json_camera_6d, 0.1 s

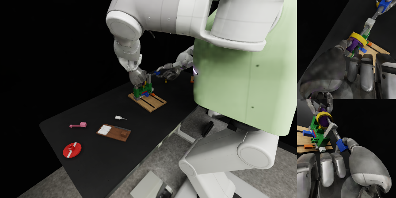R 61 -185 981, -97 14 -19, 0 -82 -57, 20, tips -43 -82 195, -42 -110 196, -24 -79 96, -4 -83 91, 16 -88 80. L -61 -125 899, 20 -6 98, 49 87 -4, 17, tips -42 81 194, -42 107 195, -25 76 99, -5 79 94, 14 82 85. Camera 564, 0 -82 -57
{"right": {"position": [0.061, -0.185, 0.981], "rotation": [0.233, 0.554, -0.799, -0.004, -0.821, -0.571], "gripper": 0.020, "thumb": [-0.043, -0.082, 0.195], "index": [-0.042, -0.110, 0.196], "middle": [-0.024, -0.079, 0.096], "ring": [-0.004, -0.083, 0.091], "little": [0.016, -0.088, 0.080]}, "left": {"position": [-0.061, -0.125, 0.899], "rotation": [0.852, -0.483, -0.201, 0.485, 0.873, -0.042], "gripper": 0.017, "thumb": [-0.042, 0.081, 0.194], "index": [-0.042, 0.107, 0.195], "middle": [-0.025, 0.076, 0.099], "ring": [-0.005, 0.079, 0.094], "little": [0.014, 0.082, 0.085]}}

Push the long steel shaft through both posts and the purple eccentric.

{"right": {"position": [0.058, -0.184, 0.979], "rotation": [0.232, 0.554, -0.799, -0.003, -0.822, -0.570], "gripper": 0.000, "thumb": [-0.044, -0.081, 0.195], "index": [-0.042, -0.110, 0.196], "middle": [-0.024, -0.079, 0.096], "ring": [-0.004, -0.083, 0.091], "little": [0.016, -0.088, 0.080]}, "left": {"position": [-0.061, -0.125, 0.898], "rotation": [0.852, -0.484, -0.200, 0.486, 0.873, -0.042], "gripper": 0.000, "thumb": [-0.042, 0.081, 0.194], "index": [-0.042, 0.108, 0.195], "middle": [-0.025, 0.076, 0.099], "ring": [-0.005, 0.079, 0.094], "little": [0.014, 0.082, 0.085]}}
